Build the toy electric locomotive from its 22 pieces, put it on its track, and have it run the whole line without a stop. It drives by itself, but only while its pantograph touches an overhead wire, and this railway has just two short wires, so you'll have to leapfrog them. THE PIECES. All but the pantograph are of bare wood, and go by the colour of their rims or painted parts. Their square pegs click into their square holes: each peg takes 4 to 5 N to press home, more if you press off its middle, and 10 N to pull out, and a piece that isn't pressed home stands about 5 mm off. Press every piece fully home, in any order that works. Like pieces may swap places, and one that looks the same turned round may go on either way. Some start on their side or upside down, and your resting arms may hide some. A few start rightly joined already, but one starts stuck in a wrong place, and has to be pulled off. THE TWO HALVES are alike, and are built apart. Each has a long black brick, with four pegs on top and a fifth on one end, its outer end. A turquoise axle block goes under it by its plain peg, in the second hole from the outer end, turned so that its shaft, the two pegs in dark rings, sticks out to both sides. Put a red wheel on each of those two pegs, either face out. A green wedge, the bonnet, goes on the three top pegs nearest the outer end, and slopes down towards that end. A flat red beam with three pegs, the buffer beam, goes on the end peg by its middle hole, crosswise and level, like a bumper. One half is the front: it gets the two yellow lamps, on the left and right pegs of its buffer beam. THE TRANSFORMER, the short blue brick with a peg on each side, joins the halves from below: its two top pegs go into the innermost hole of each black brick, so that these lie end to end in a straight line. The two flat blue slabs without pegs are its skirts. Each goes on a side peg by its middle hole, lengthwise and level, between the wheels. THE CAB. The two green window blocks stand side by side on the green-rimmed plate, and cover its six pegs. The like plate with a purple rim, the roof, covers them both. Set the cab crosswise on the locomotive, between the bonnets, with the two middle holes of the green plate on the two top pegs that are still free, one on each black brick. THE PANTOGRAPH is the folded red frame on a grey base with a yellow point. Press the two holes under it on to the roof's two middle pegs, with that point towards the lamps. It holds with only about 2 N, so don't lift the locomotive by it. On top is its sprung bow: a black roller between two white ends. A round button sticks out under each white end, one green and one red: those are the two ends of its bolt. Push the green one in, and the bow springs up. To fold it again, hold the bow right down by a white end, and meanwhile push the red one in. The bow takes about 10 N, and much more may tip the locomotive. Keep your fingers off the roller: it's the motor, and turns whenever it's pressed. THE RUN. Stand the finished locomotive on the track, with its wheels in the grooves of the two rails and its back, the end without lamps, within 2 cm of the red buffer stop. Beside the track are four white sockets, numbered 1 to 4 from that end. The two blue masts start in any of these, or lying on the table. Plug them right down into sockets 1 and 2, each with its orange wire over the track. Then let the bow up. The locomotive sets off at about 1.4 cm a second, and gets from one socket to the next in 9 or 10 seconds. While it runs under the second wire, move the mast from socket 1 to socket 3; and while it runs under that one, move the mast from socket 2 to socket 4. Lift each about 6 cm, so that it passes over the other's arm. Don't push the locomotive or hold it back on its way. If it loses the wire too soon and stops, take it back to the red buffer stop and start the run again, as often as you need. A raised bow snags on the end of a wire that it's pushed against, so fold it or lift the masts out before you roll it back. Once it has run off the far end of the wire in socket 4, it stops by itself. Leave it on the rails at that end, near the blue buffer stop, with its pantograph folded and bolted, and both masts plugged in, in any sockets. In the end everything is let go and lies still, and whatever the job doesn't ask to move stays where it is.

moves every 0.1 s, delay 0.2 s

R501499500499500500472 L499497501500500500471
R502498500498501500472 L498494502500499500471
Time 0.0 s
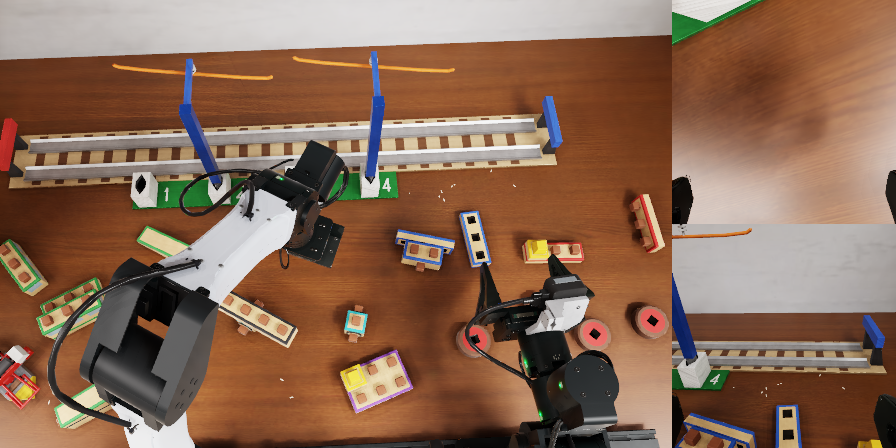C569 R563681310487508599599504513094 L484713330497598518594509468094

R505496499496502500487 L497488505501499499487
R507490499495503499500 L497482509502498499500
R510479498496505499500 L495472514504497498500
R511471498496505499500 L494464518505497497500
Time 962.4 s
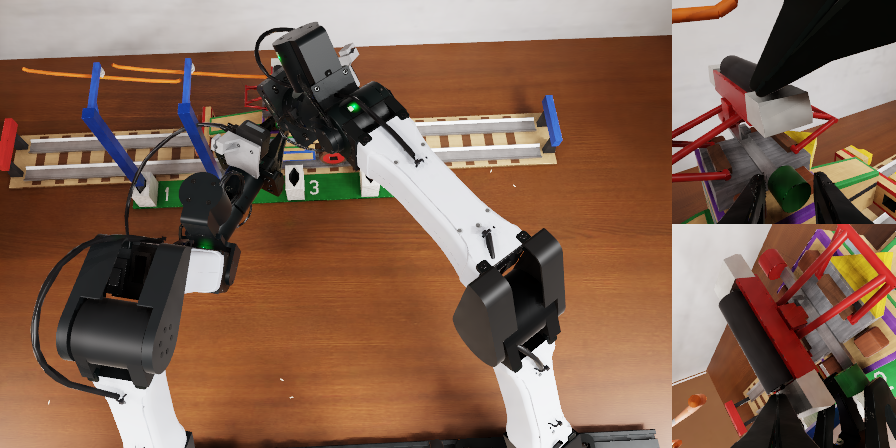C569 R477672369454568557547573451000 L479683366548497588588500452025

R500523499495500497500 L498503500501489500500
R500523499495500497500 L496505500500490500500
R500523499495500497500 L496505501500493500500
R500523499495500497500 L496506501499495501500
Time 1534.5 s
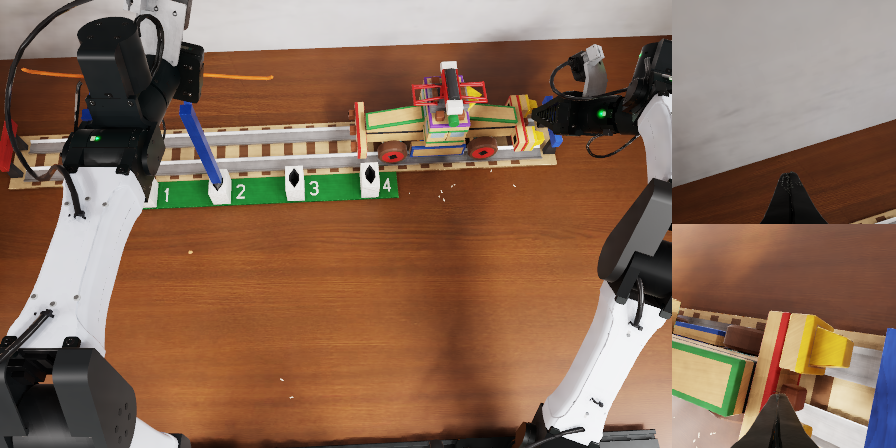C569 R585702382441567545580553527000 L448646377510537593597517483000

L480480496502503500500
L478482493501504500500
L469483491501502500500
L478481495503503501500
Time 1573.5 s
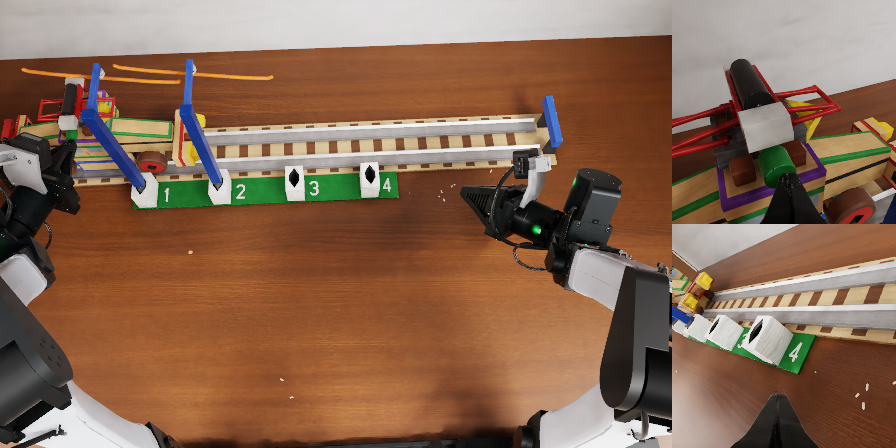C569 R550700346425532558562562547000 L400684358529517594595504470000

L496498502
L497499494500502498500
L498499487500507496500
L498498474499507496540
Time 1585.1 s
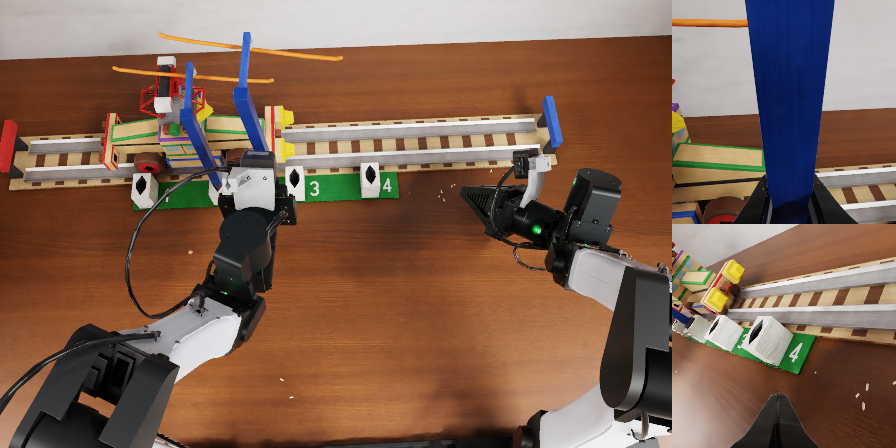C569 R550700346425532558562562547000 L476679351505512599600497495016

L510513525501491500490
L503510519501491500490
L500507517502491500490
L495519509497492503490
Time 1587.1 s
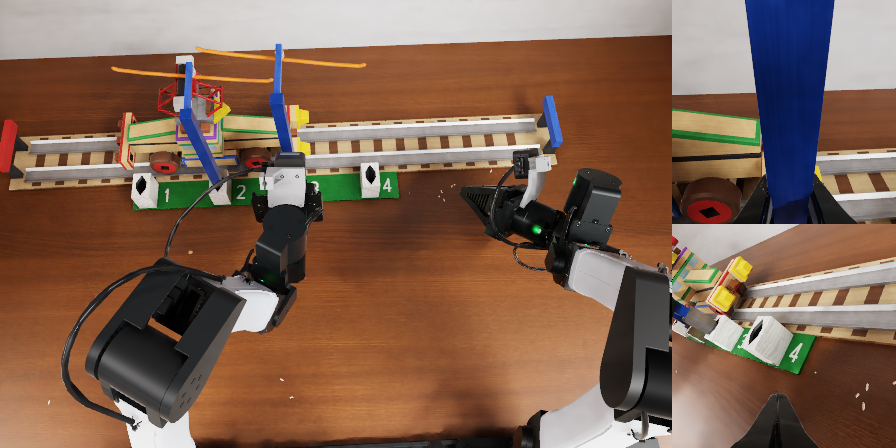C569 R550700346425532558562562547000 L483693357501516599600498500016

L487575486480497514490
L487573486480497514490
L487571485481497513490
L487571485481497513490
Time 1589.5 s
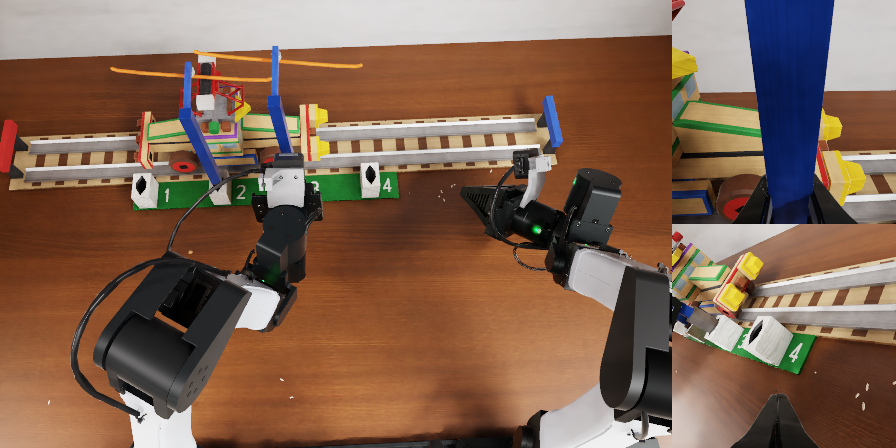C569 R550700346425532558562562547000 L482695357500515599600497500016

L500505499
L500504500
L500505499
L500504499
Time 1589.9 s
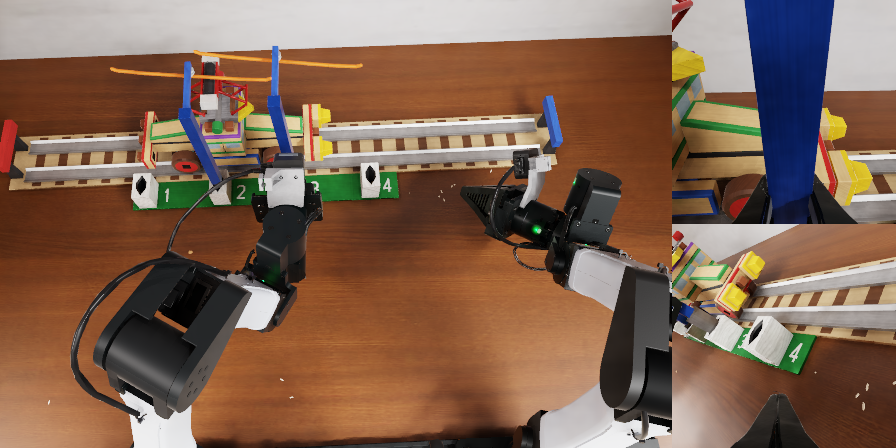C569 R550700346425532558562562547000 L482695357500515599600497500016

L500504499
L500497503496498503490
L500490507493496505490
L498504503493496505490
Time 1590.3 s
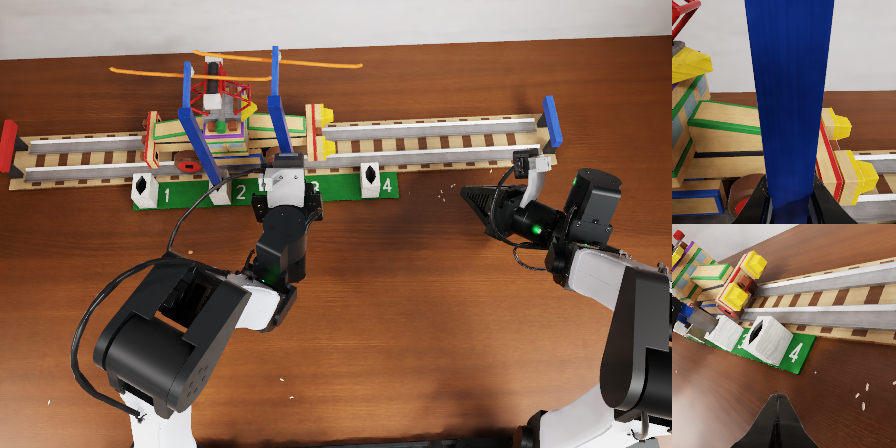C569 R550700346425532558562562547000 L482695357500516599600498500016

L495519498496497504490
L495523497497497503490
L494538494493498505490
L493553492488498508490
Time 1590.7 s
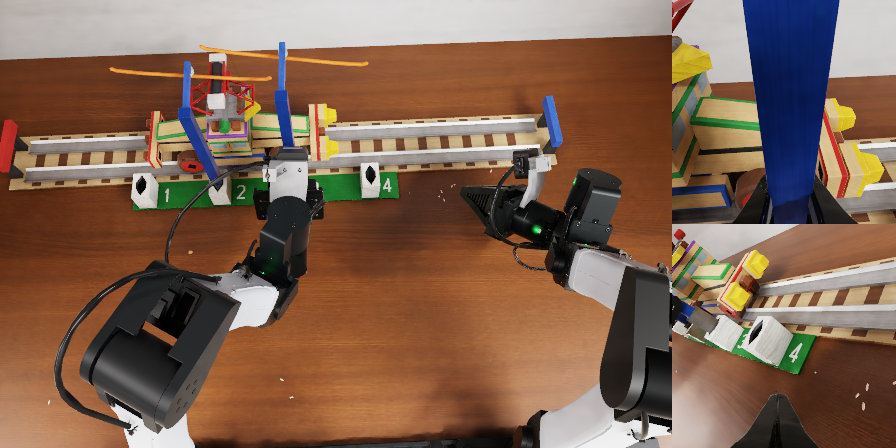C569 R550700346425532558562562547000 L483695357501522598600500499016

L491567488484498510490
L491570487483499510490
L492575489484499507490
L492571489484499507490
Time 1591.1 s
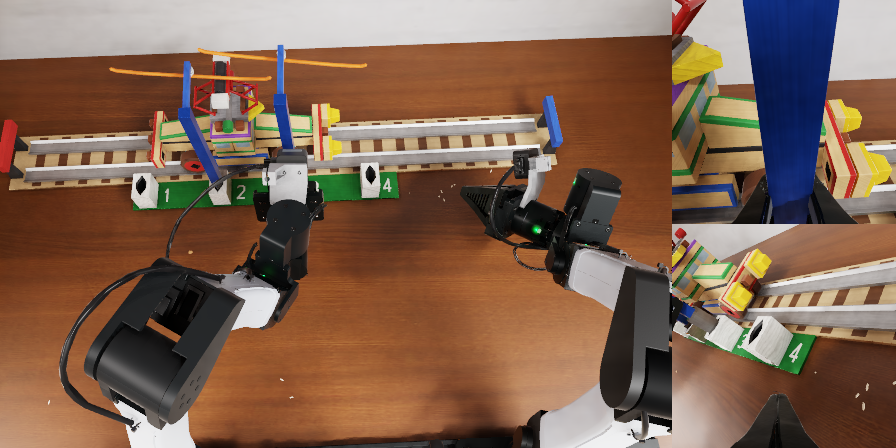C569 R550700346425532558562562547000 L483696357500521598600500500016

L492573490484498504490
L492569489485500509490
L492569489485501513490
L493561489485501511524
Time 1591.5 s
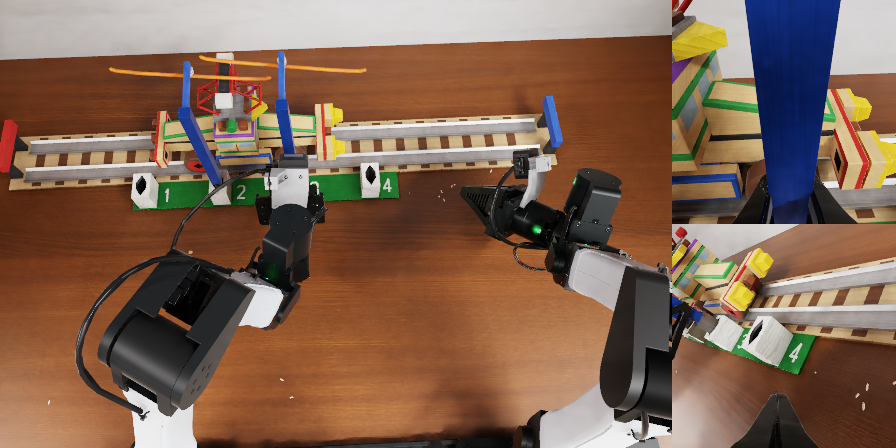C569 R550700346425532558562562547000 L483699358499520598600500501016

L493558490485500508524
L494536497491499504518
L495498506502496499500
L494492495503495499500
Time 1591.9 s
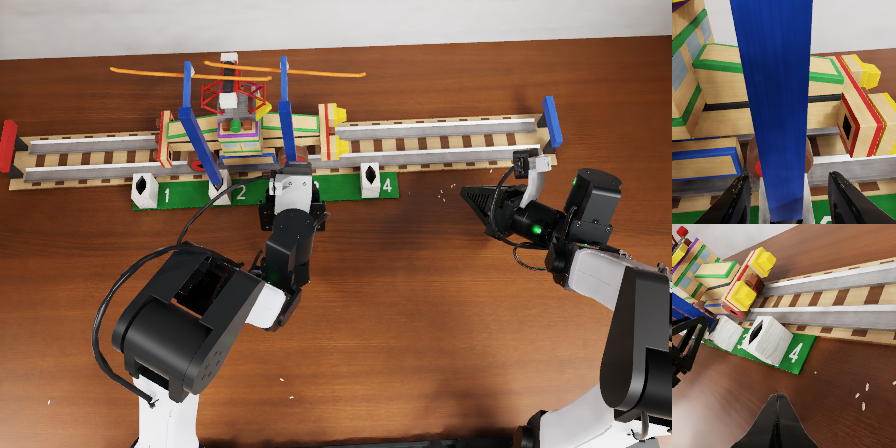C569 R550700346425532558562562547000 L484706357501525597600503498039

L494492482502495499500
L486499468499495501500
L478510460496494502500
L476515471496493503500
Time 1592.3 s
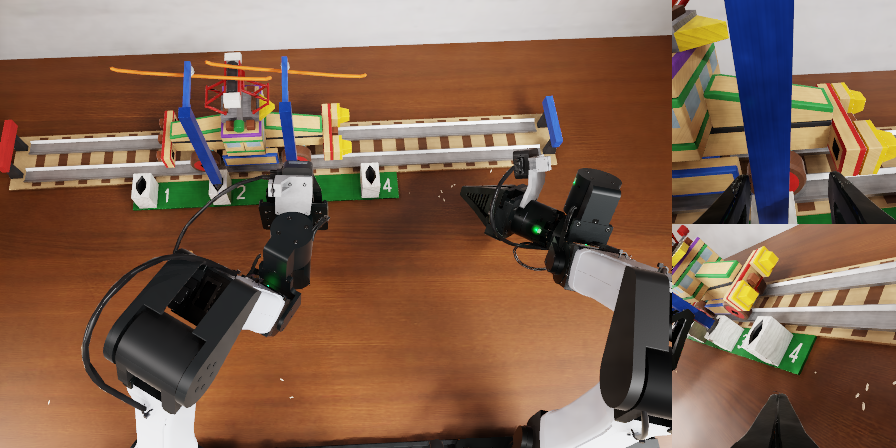C569 R550700346425532558562562547000 L485699354504518598600499496039

L467517486496493503500
L456519497496493504500
L449520501495494504500
L448519501495495505500
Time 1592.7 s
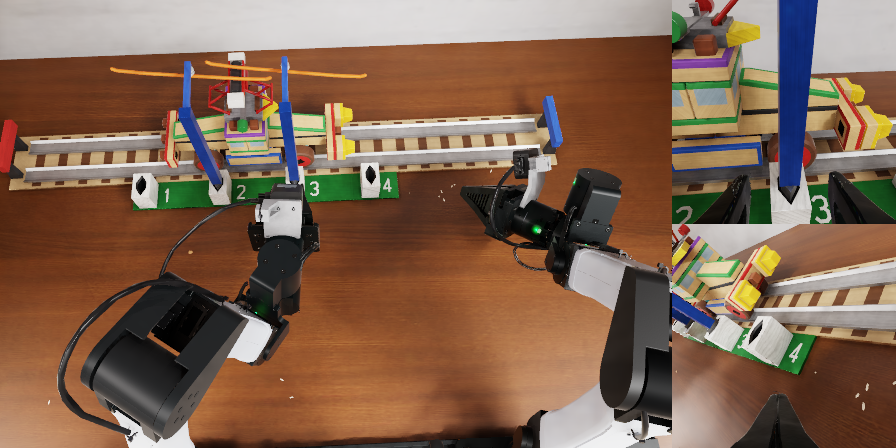C569 R550700346425532558562562547000 L480697346503517599600498497039

L451517497496497505500
L456517496496498505500
L457523498494499505500
L457527501493499505500
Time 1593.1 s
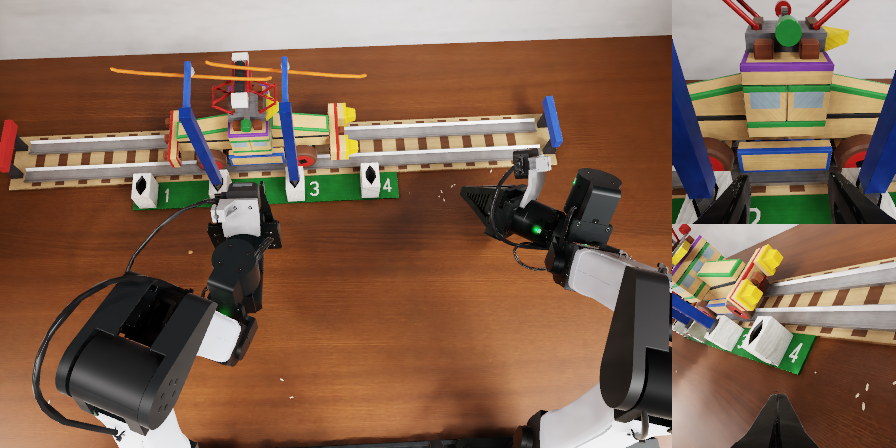C569 R550700346425532558562562547000 L465697346498515599600498502039

L463528501492499505500
L477528513492500504500
L489528522493500503500
L493525530494499503500
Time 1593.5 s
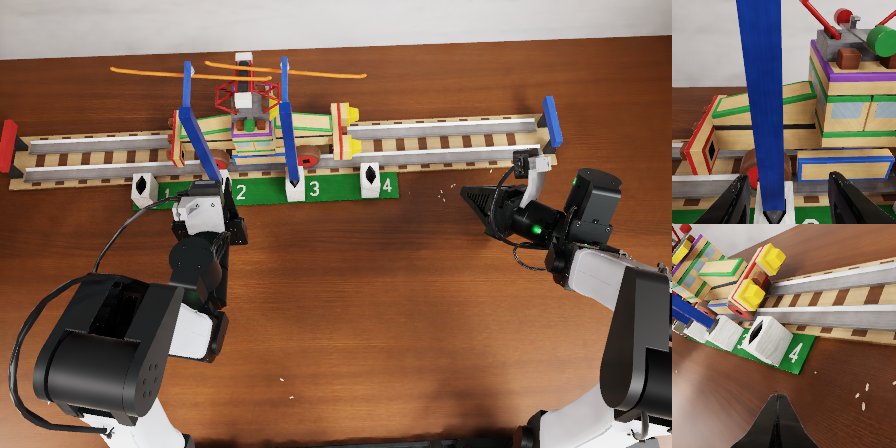C569 R550700346425532558562562547000 L453696348498513599600499503039

L491525527494497503500
L489528521493496503500
L488529515493496503500
L488530510493496502500
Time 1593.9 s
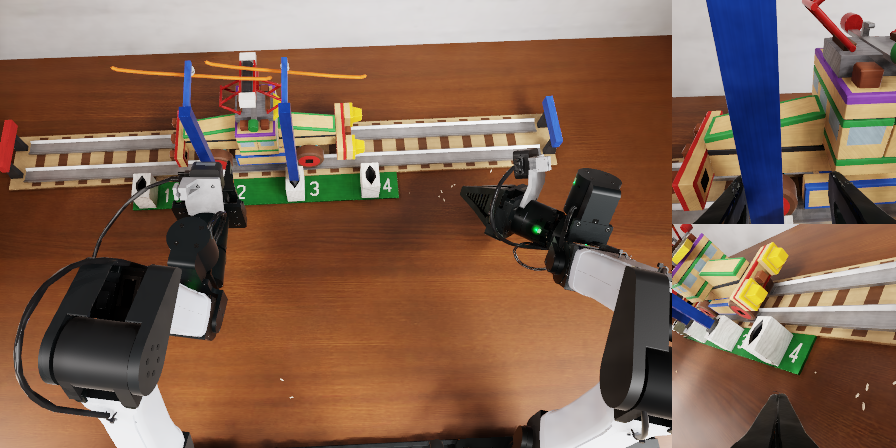C569 R550700346425532558562562547000 L453696356500512599600500500039

L489529505492496502460
L489528502492496502460
L497527501493499502485
L498525501493499502485
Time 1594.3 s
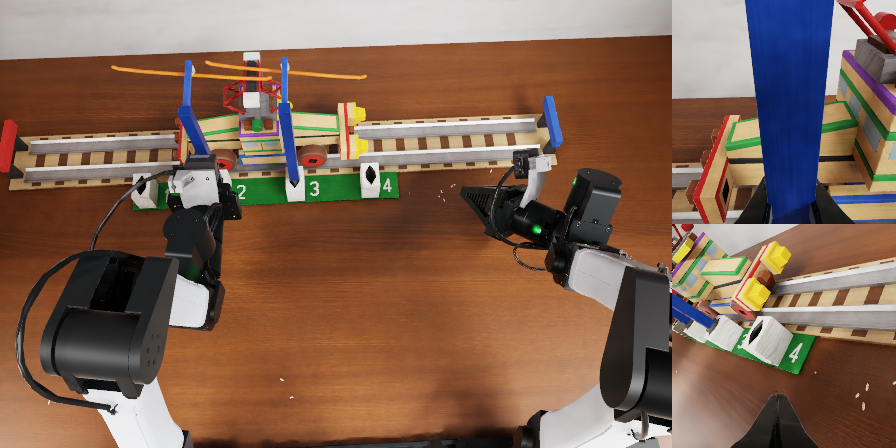C569 R550700346425532558562562547000 L450696358497512599600500503016

L498516502496499501484
L498507504499499501490
L497507504
L497508503
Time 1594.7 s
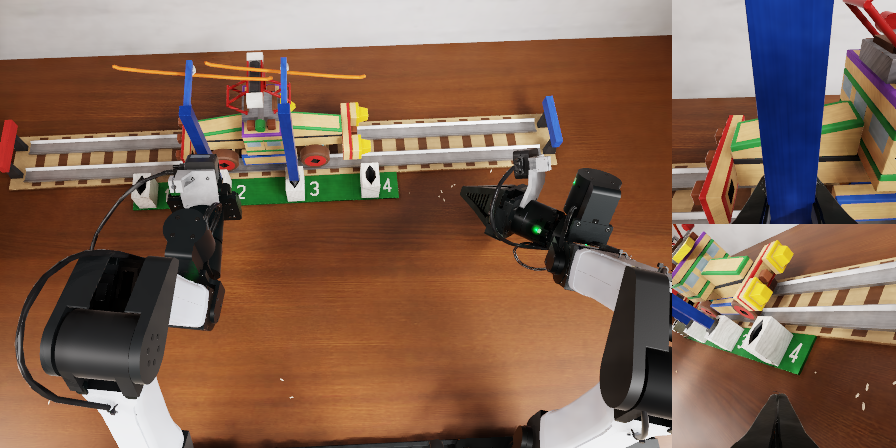C569 R550700346425532558562562547000 L450696358497512599600500503016

L498508504
L497508504
L497508503
L497508503
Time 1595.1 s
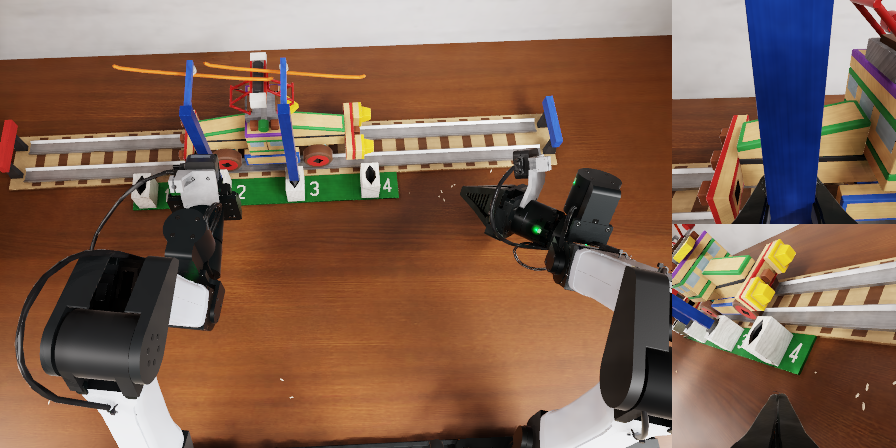C569 R550700346425532558562562547000 L450696358498512599600500502016

L497508503
L497508504
L497508504
L497508503
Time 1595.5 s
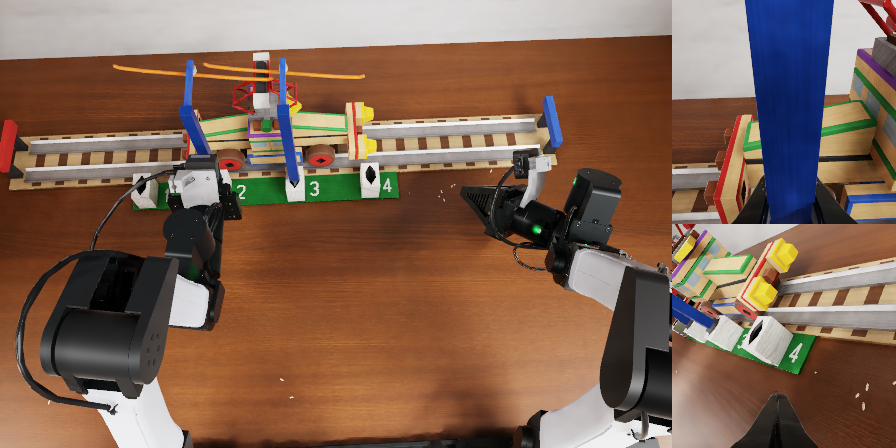C569 R550700346425532558562562547000 L450696358498512599600500502016

L497508503
L497508504
L497508504
L497508504
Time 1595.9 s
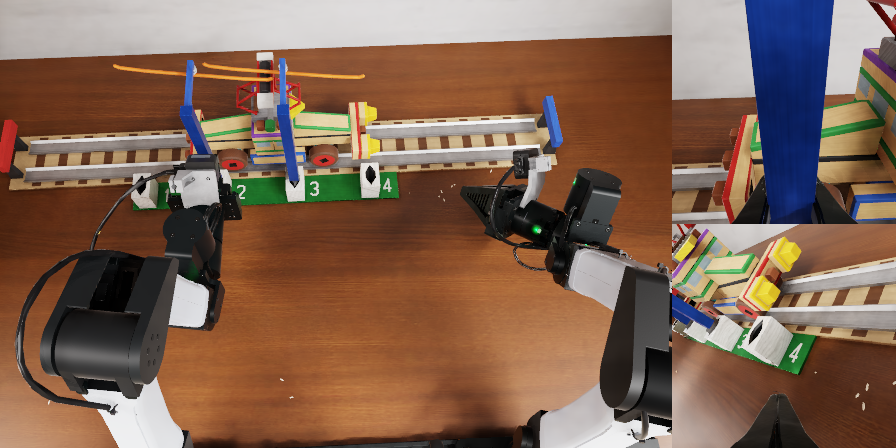C569 R550700346425532558562562547000 L450696358498512599600501502016

L497508503
L497508503
L497508503
L498508503
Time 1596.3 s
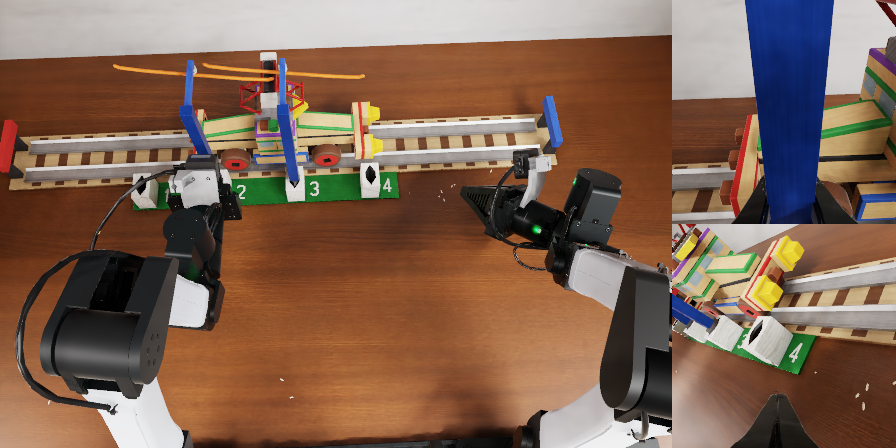C569 R550700346425532558562562547000 L450696358498512599600501502016

L499482503506499501490
L501457502514500501490
L500444500514500501490
L500432499514500501490
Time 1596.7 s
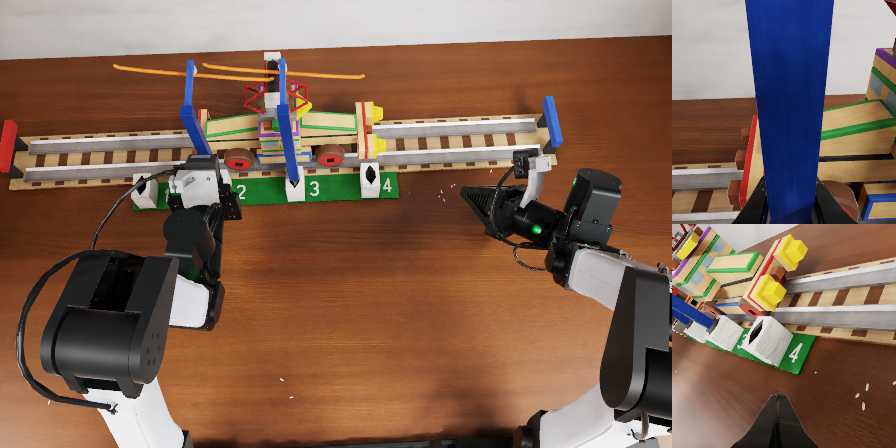C569 R550700346425532558562562547000 L450696358498512599600501502016

L499430497512499501490
L498437495510499500490
L498449496507499500490
L497460499505498500490
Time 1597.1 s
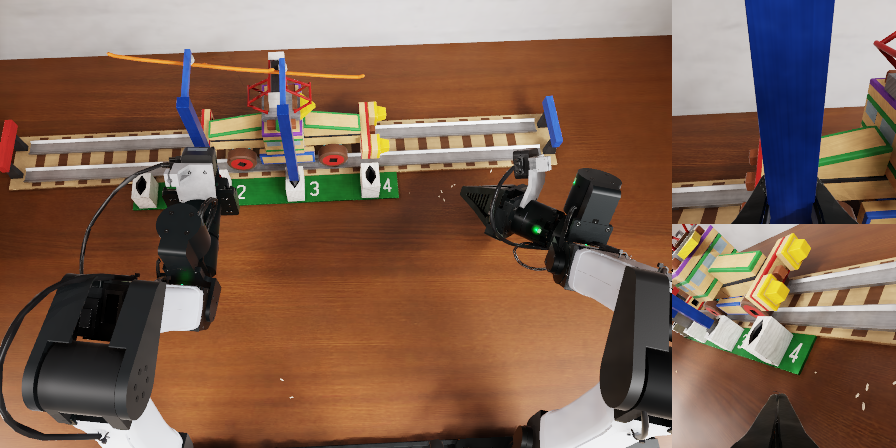C569 R550700346425532558562562547000 L451687357499510599600502501016

L508480492501497500490
L518490486498497500490
L516487486500497500490
L517480487503495499490
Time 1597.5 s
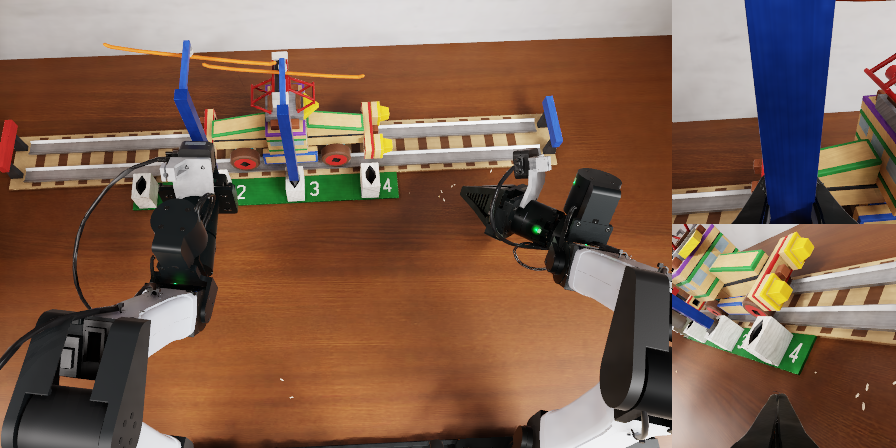C569 R550700346425532558562562547000 L453683355501513599600503499016

L519474491505493498490
L524471491506492497490
L528474494506492497490
L527477498506491497490
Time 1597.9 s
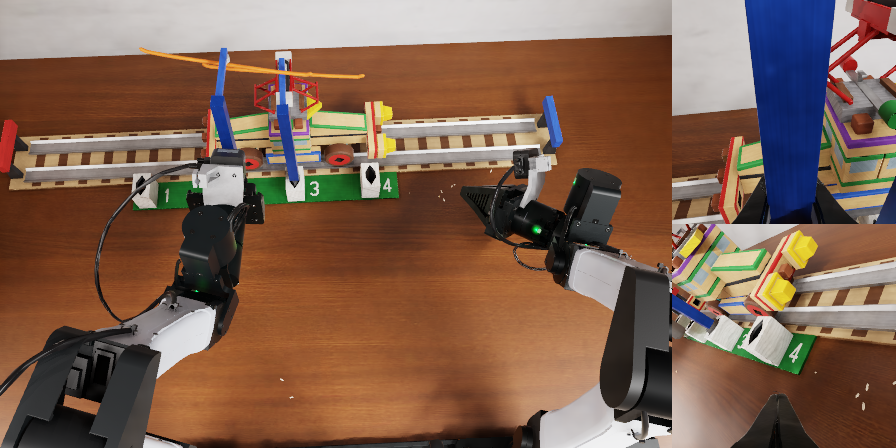C569 R550700346425532558562562547000 L465682351504517599600504495016

L525479502505490496490
L527479505505490496490
L529484505504490496490
L527486504504490497490
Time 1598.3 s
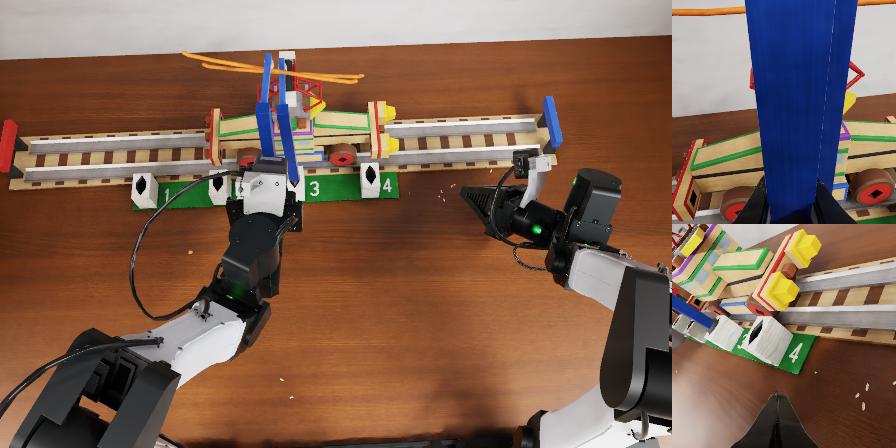C569 R550700346425532558562562547000 L479680348505515599600504494016

L528485508504490497490
L528484511504490496490
L527483513504490496490
L528485515504490495490
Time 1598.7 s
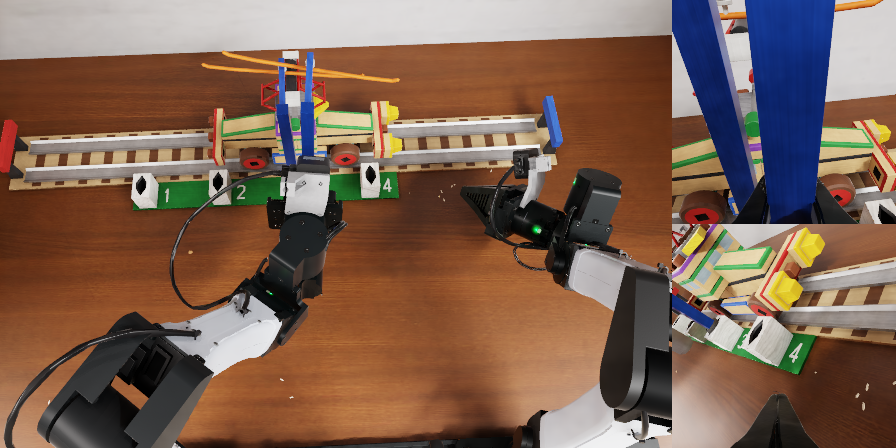C569 R550700346425532558562562547000 L492679348504515599600504495016

L529486517505491495490
L527488517505491495490
L525490520506492494490
L524490525507492493490
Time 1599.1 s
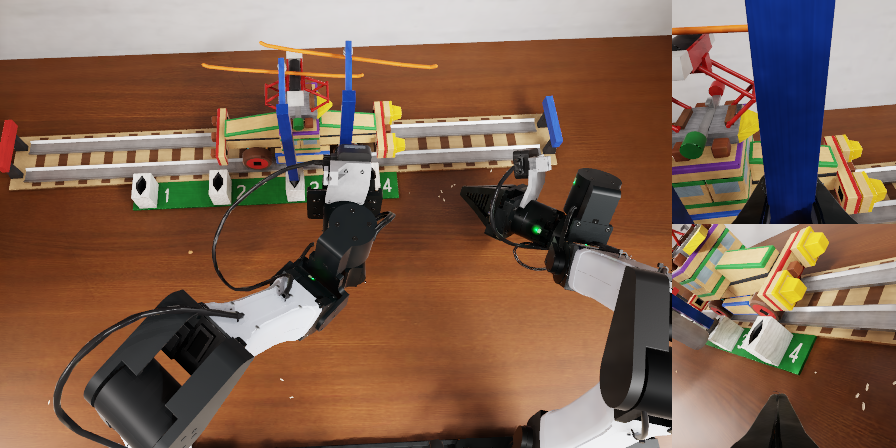C569 R550700346425532558562562547000 L505678352503513599600503497016

L518491523507493493490
L513492518506494494490
L506490512504494495490
L503488510504494495490
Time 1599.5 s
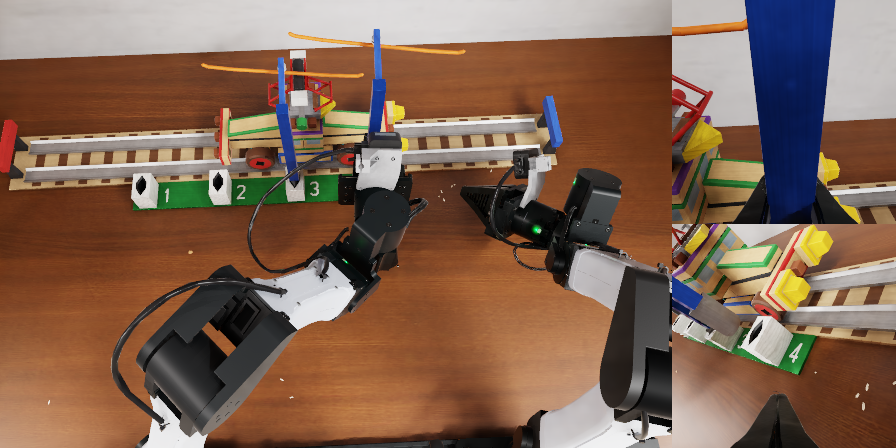C569 R550700346425532558562562547000 L515680358502509600600500498016

L497500504501494498490
L492515500497494502490
L491520498496494503490
L491521498496494503490
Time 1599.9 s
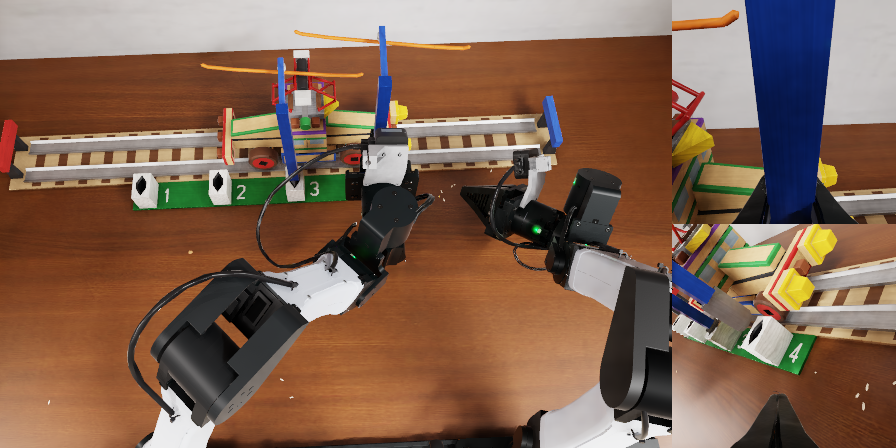C569 R550700346425532558562562547000 L517681360501509600600499499016

L491520497496495503490
L490522497496495504490
L490523496496495504490
L490529496495495506490
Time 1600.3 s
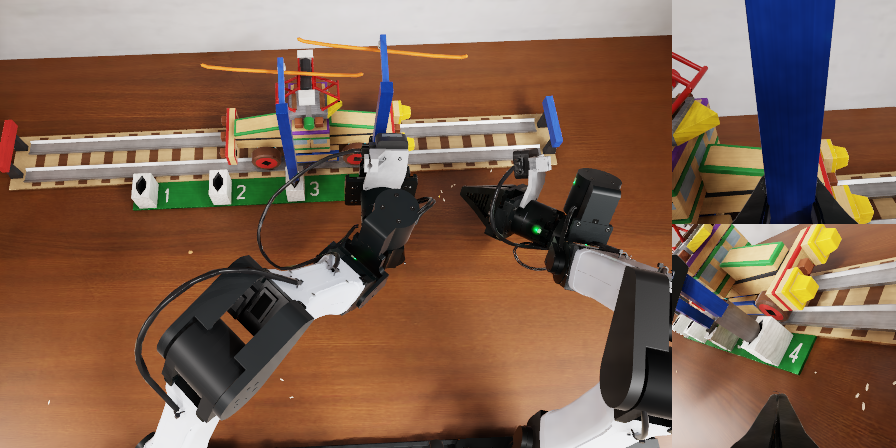C569 R550700346425532558562562547000 L516685360500512599600502500016

L492526497495496505490
L494524498495497505490
L492538495493497507490
L490553492492498509490
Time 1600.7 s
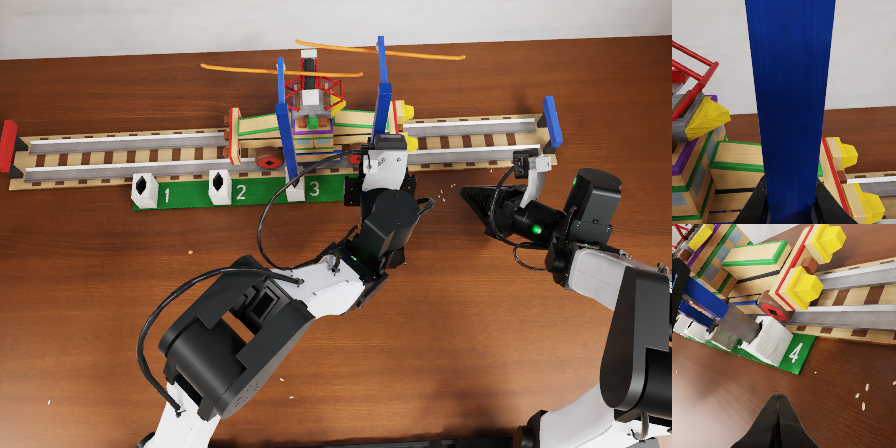C569 R550700346425532558562562547000 L516686360499512599600502501016

L489557491491498509490
L488569490488498512490
L488578488485499515490
L487575488485499515490
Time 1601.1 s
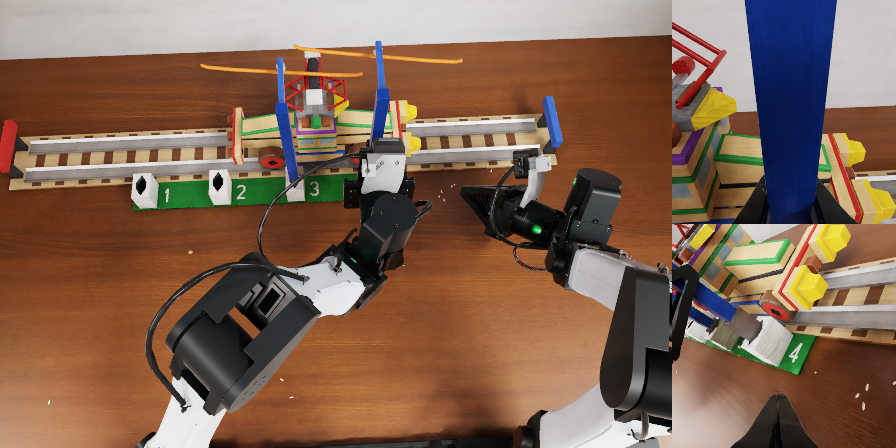C569 R550700346425532558562562547000 L516690360499512599600501501016

L487574488485499515490
L488573488485499515490
L488572488485499515490
L487572489485499515490
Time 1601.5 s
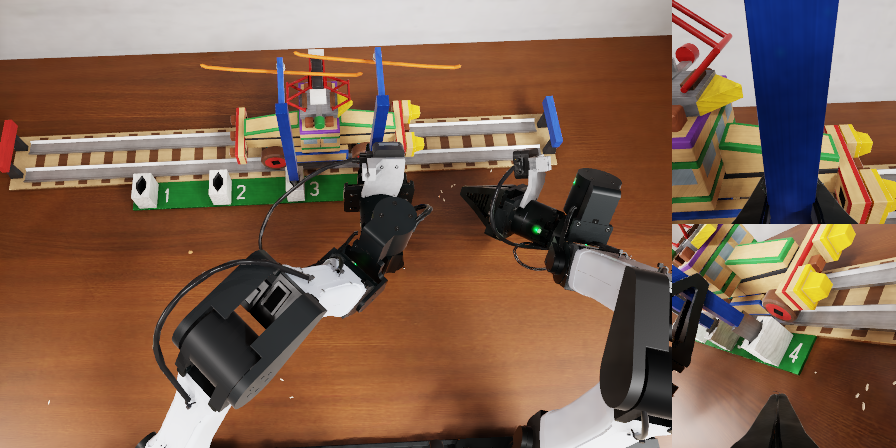C569 R550700346425532558562562547000 L516691360498512599600501502016

L488572489485500515490
L488572489485500515490
L488572488484500515490
L488572488484500515490
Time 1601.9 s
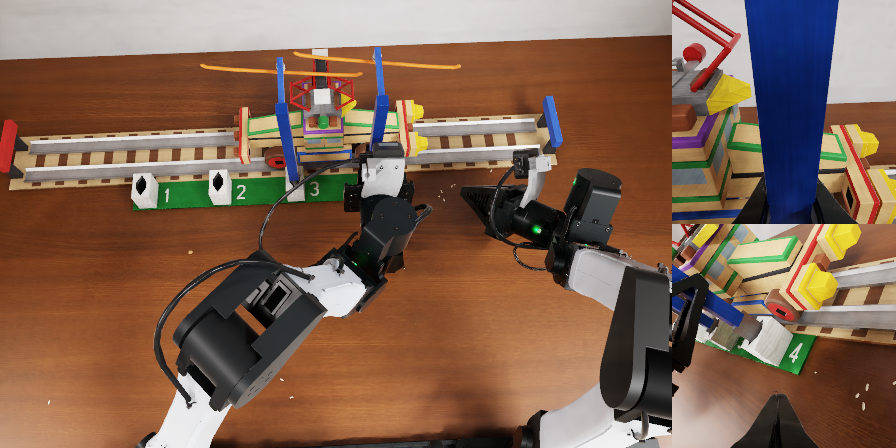C569 R550700346425532558562562547000 L516691360498511599600501502016

L488572488485500515490
L488572488485500515490
L488572488484500515490
L488572488484500515490
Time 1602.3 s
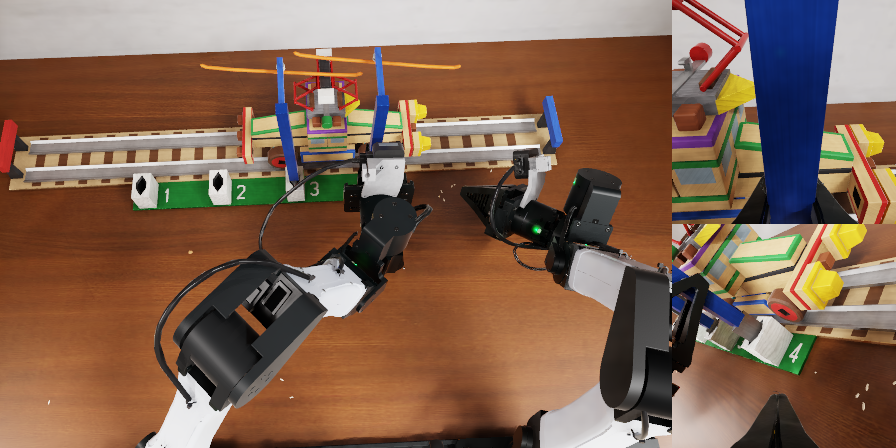C569 R550700346425532558562562547000 L516691360498511599600501502016

L488572488484500515490
L500500500500500500490
hold
L499504500
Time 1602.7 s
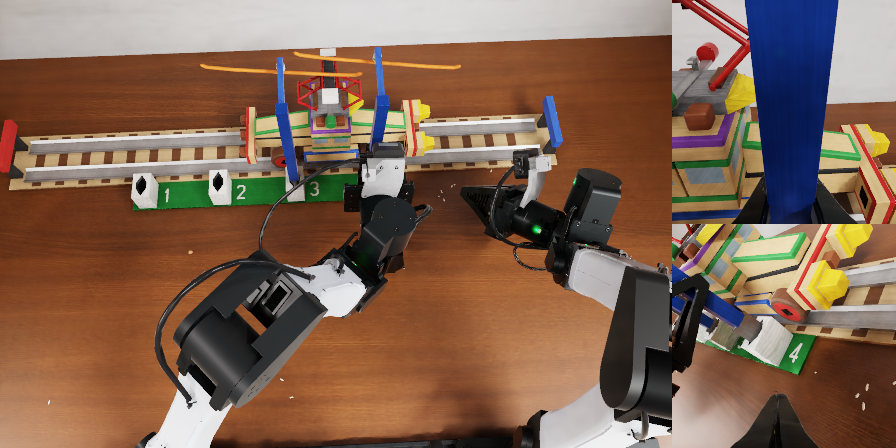C569 R550700346425532558562562547000 L516691360498511599600501502016

L499504500
L499505500
L499505500
L499505500
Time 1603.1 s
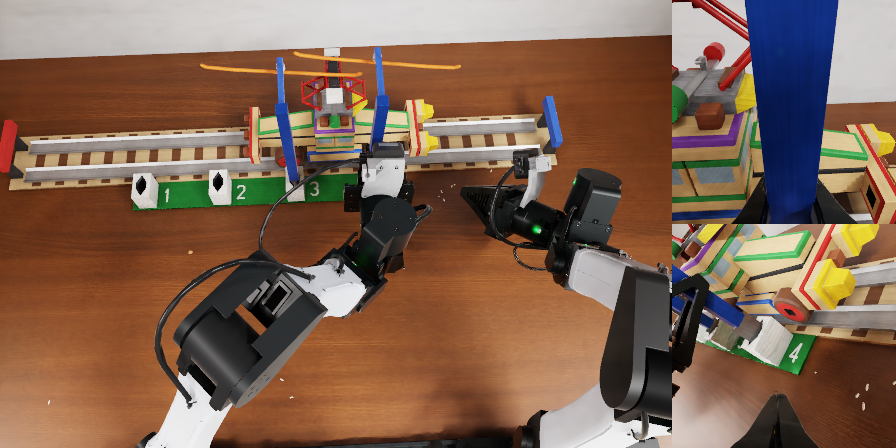C569 R550700346425532558562562547000 L516691360498511599600501502016

L499505500
L499505500
L499505500
L496506498498499502490
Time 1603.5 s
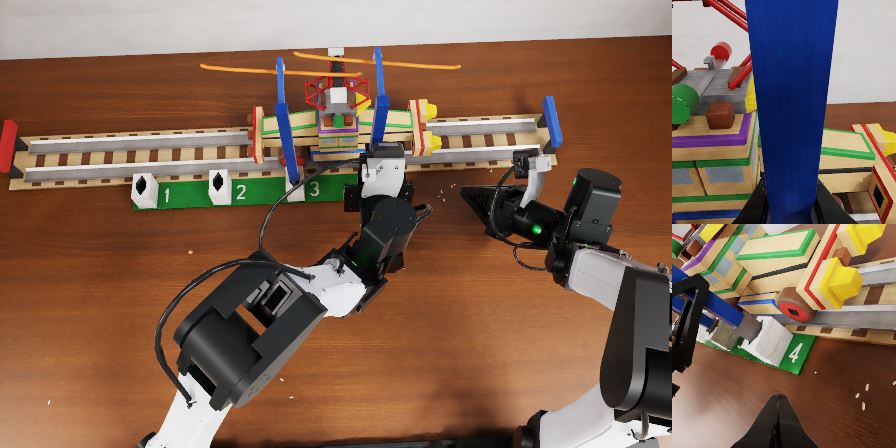C569 R550700346425532558562562547000 L516691360498511599600501502016

L494508496498498504490
L493523495495499506490
L492538493492499508490
L491553492490500511490
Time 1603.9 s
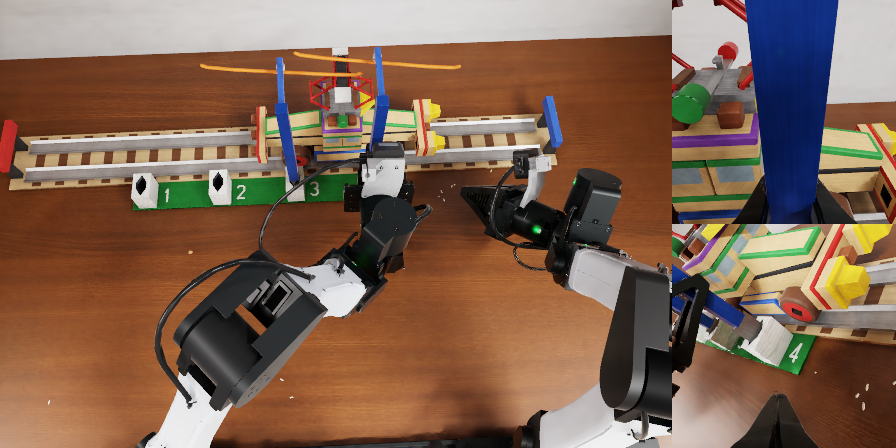C569 R550700346425532558562562547000 L516691360498511599600501502016

L491556491489500512490
L492562492489499509490
L493568493490499506490
L492568493490500510490
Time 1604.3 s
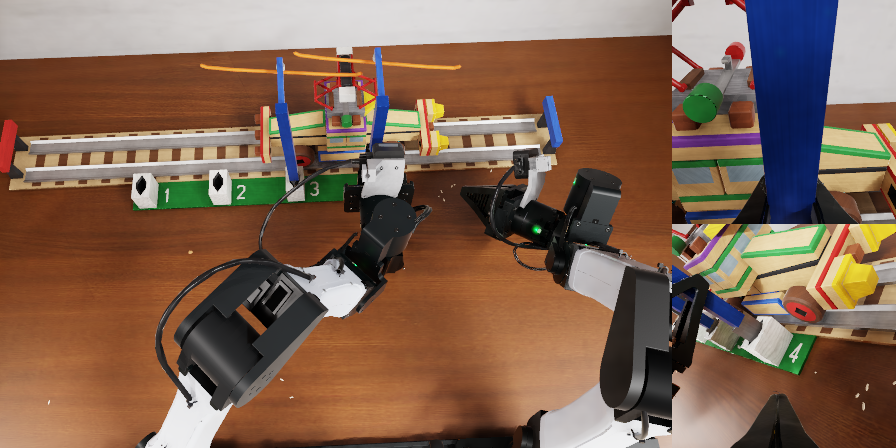C569 R550700346425532558562562547000 L516691360498511599600501502016

L492563492489501515490
L493559492488501512524
L494557492488501509524
L496534496494500504519
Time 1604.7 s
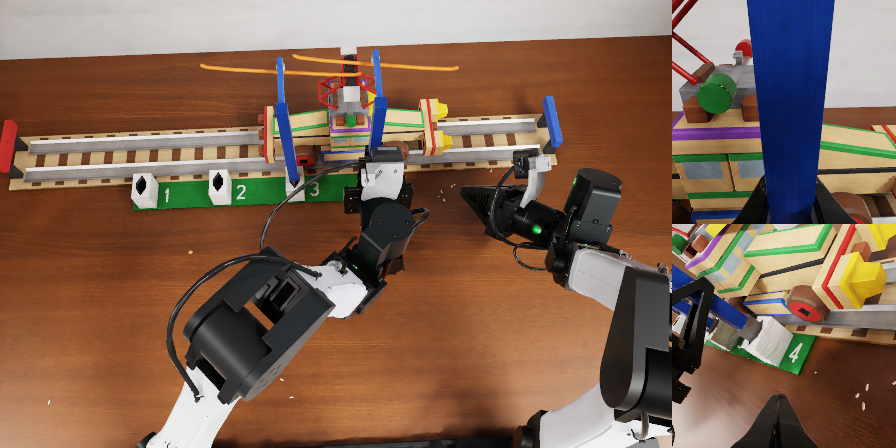C569 R550700346425532558562562547000 L515693360497508600600501503019

L497489502503498496500
L498479493505497494500
L498480483504497496500
L496480471503496497500
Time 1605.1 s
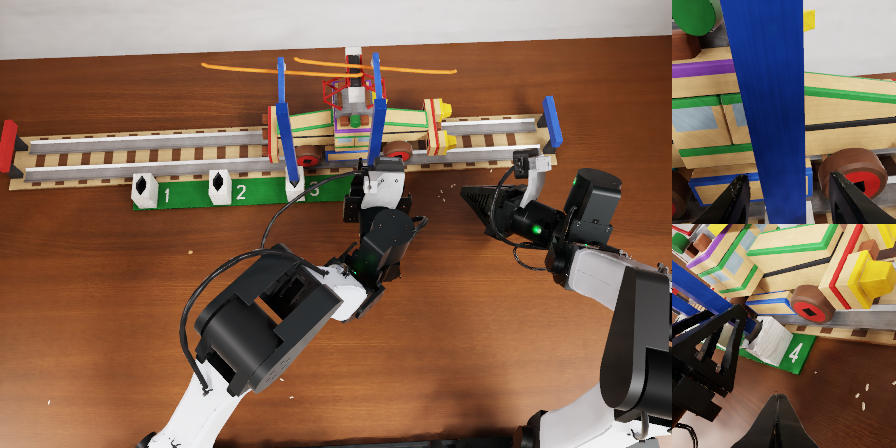C569 R550700346425532558562562547000 L516701360499514599600505500040

L495486464501496499500
L492491465500495499500
L489494478500494499500
L488488481500494499500
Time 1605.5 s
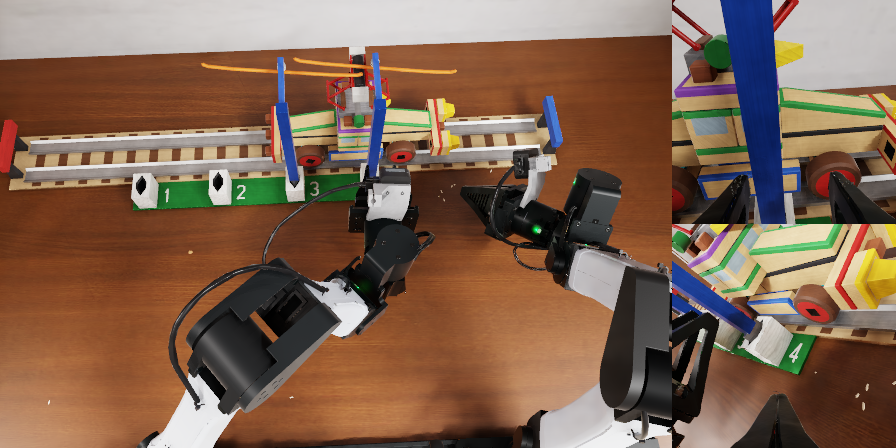C569 R550700346425532558562562547000 L518696352502510599600502498040

L487481479500494500500
L488479479500494500500
L489481482500495499500
L488492488500494500500
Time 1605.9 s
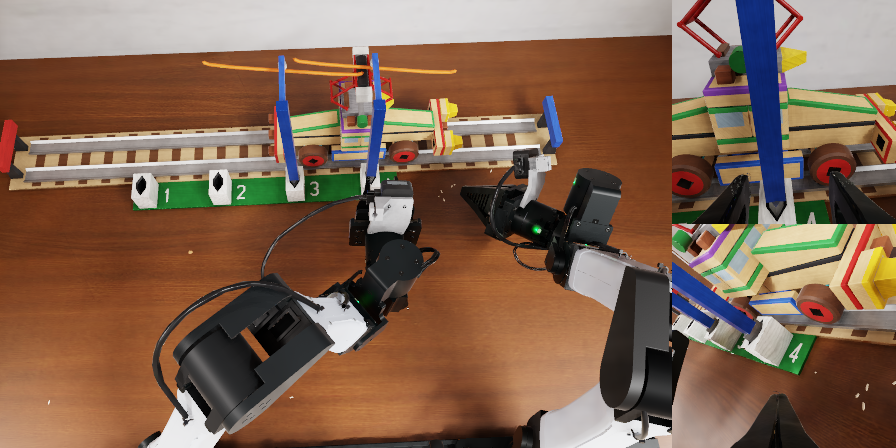C569 R550700346425532558562562547000 L518691346501510599600502499040

L487500492499494501500
L488503494499495501500
L489503495499495501500
L489503495499496501500
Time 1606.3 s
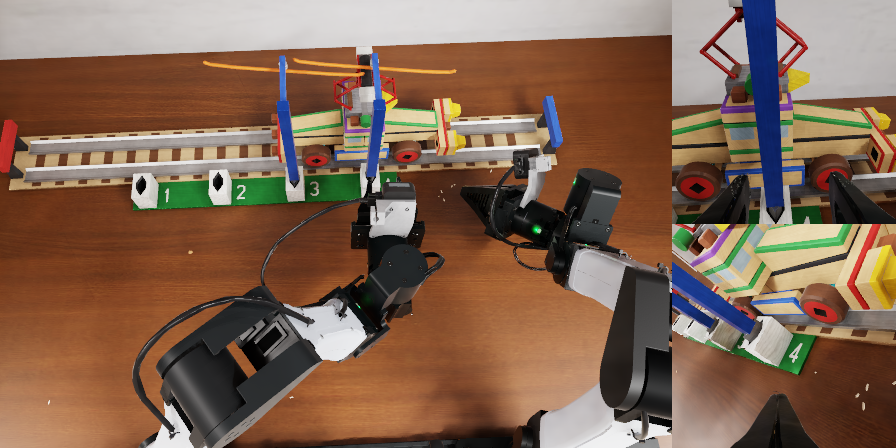C569 R550700346425532558562562547000 L518687343501509600600501499040

L489502495499496501500
L490502495499496501500
L490502495499496501500
L490502496499496501500
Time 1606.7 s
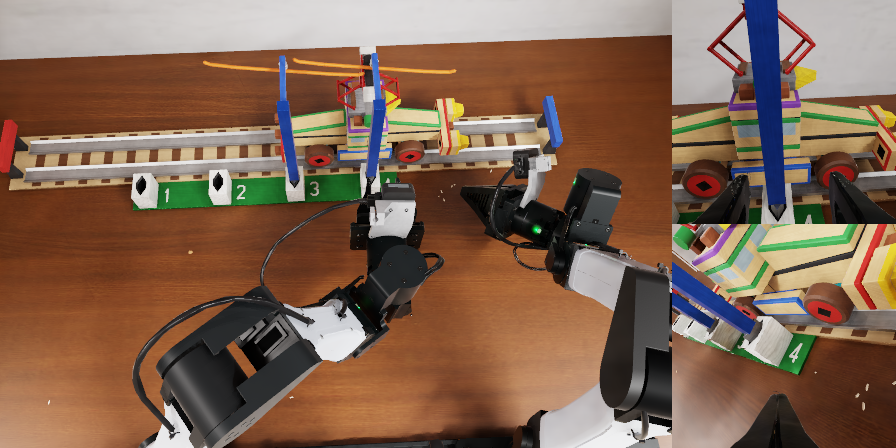C569 R550700346425532558562562547000 L518687343500510600600501500040

L490502496499496501500
L490501496499496501500
L490501495499496501500
L490501496499496500500
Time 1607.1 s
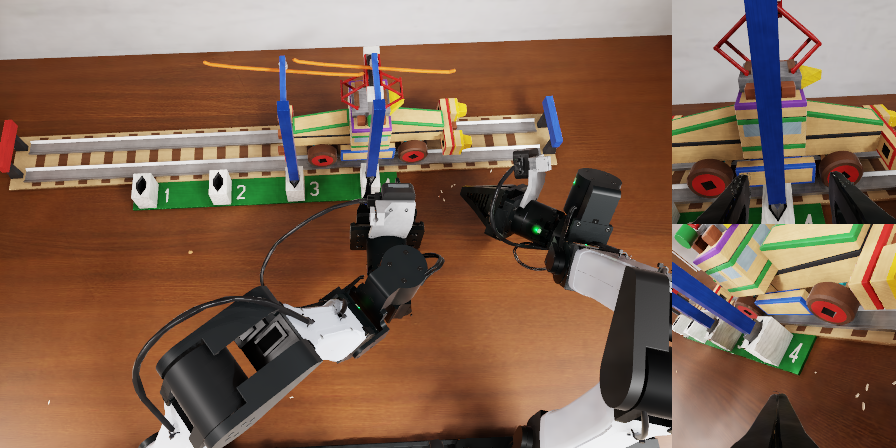C569 R550700346425532558562562547000 L518687343500510600600501500040

L490501496500496500500
L490501496500496500500
L490501496500496501500
L490502496499496501500
